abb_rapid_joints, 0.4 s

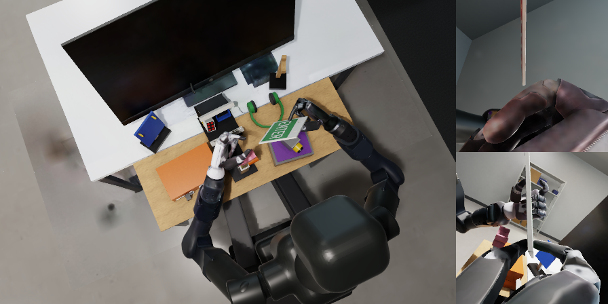R joints -18 -39 10 -22 32 -4 5, 385 -142 320, 3 99 11, 89 -8 46, 4, tips 15 102 167, 16 125 181, 0 92 117, -19 97 120, -36 104 117. L joints -30 20 -23 -23 -35 -2 7, 365 20 393, -26 -79 56, 91 0 42, 28, tips -3 94 163, -2 142 175, 10 97 113, 24 100 112, 41 104 109. Camera 177 167 1456, 18 -8 -98, -44 -90 0
T_ROB_R: MoveAbsJ [-18.3,-38.6,9.7,-21.5,32.1,-3.7,4.9], vmax, fine, tool0;
T_ROB_R: g_MoveTo 3.7;
T_ROB_R: Set_thumb [14.8,101.5,167.0];
T_ROB_R: Set_index [16.2,125.0,181.0];
T_ROB_R: Set_middle [-0.1,92.5,117.0];
T_ROB_R: Set_ring [-18.5,97.4,119.8];
T_ROB_R: Set_little [-35.9,103.5,116.9];
T_ROB_L: MoveAbsJ [-30.3,20.1,-22.7,-23.3,-34.6,-2.1,6.5], vmax, fine, tool0;
T_ROB_L: g_MoveTo 27.7;
T_ROB_L: Set_thumb [-3.0,94.4,163.3];
T_ROB_L: Set_index [-2.4,142.1,175.4];
T_ROB_L: Set_middle [9.7,97.0,112.7];
T_ROB_L: Set_ring [24.4,100.1,112.2];
T_ROB_L: Set_little [41.2,103.8,108.7];

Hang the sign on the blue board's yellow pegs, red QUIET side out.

T_ROB_R: MoveAbsJ [-12.5,-43.0,5.2,-17.1,28.1,-10.8,6.8], vmax, fine, tool0;
T_ROB_R: g_MoveTo 0.0;
T_ROB_R: Set_middle [0.0,92.5,116.9];
T_ROB_L: MoveAbsJ [-31.5,24.1,-22.9,-22.1,-30.6,-2.3,3.9], vmax, fine, tool0;
T_ROB_L: g_MoveTo 34.0;
T_ROB_L: Set_thumb [-2.9,95.1,163.1];
T_ROB_L: Set_little [41.2,103.9,108.6];
